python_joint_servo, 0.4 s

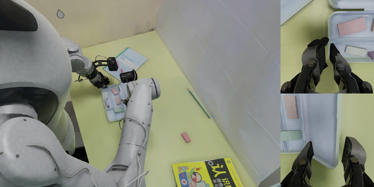R joints -51 -73 30 -93 -55 -27 71, 337 52 54, 5 41 -91, 100 -8 2, 53. L joints 107 -47 -61 -124 61 36 -52, 238 222 18, 39 -4 -92, -9 -100 0, 2. Camera 149 -425 859, 23 53 -82, 92 -39 0
right.servo_j([-0.886, -1.266, 0.519, -1.617, -0.962, -0.465, 1.246])
right.gripper.move(0.053)
left.servo_j([1.864, -0.827, -1.066, -2.170, 1.064, 0.631, -0.904])
left.gripper.move(0.002)

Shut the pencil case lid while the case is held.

right.servo_j([-0.890, -1.247, 0.498, -1.696, -0.918, -0.407, 1.298])
right.gripper.move(0.054)
left.servo_j([1.871, -0.837, -1.076, -2.170, 1.076, 0.619, -0.912])
left.gripper.move(0.000)
